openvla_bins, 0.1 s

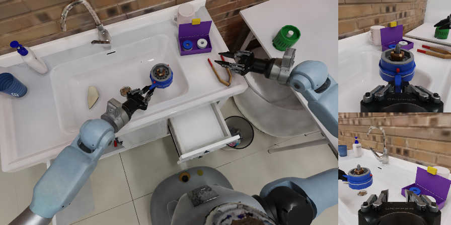R 191 -210 726, -84 -32 43, 46 -85 26, 36. L -66 -103 767, 52 -58 63, 82 55 -17, 14. Camera 1339, 0 -30 -95

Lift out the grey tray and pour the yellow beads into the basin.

115 132 125 128 125 124 87 128 128 128 128 128 128 0
